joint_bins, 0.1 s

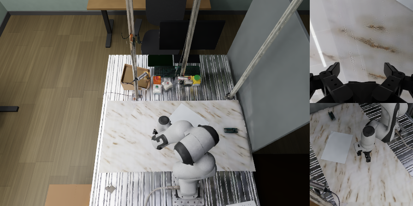R joints 4 -2 28 -167 3 165 -4, 291 177 75, 0 0 -100, -22 -98 0, 85. Camera -189 232 1575, 46 0 -89, 0 -100 0

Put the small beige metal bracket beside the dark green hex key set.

133 128 132 127 131 129 127 254
